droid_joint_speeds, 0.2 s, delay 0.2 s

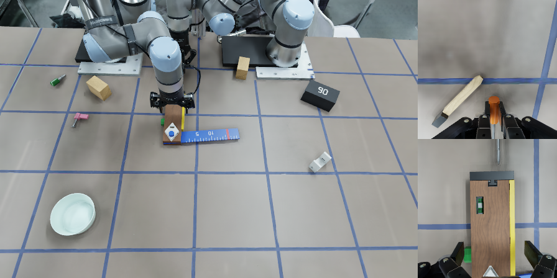R joints 112 -80 125 -129 -88 -158, 334 -84 49, -12 0 -99, -1 100 0, 87. L joints -158 -105 -131 -29 104 113, 102 -72 24, 25 0 -97, 0 100 0, 15. Camera 891 -2 803, -51 5 -86, 1 100 5

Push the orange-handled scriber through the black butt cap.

[0.00, 0.04, 0.02, -0.05, 0.00, 0.00, 0.00, 0.00, 0.00, 0.00, 0.00, 0.00, 0.00, 1.00]
